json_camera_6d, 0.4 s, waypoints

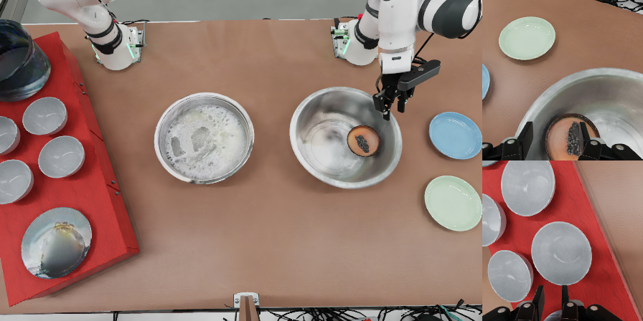R -845 -138 781, 36 29 88, -93 15 33, 23. L 477 -148 897, 29 74 61, -88 46 -15, 54. Camera 1046, -1 -33 -95
{"right": {"position": [-0.845, -0.138, 0.781], "rotation": [0.034, 0.945, -0.326, -0.931, 0.149, 0.334], "gripper": 0.023}, "left": {"position": [0.477, -0.148, 0.897], "rotation": [0.386, 0.491, -0.781, -0.877, 0.457, -0.145], "gripper": 0.054}}

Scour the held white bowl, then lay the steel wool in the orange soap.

{"right": {"position": [-0.847, -0.139, 0.781], "rotation": [0.034, 0.944, -0.329, -0.929, 0.151, 0.337], "gripper": 0.022}, "left": {"position": [0.477, -0.148, 0.897], "rotation": [0.384, 0.491, -0.782, -0.878, 0.457, -0.144], "gripper": 0.054}}
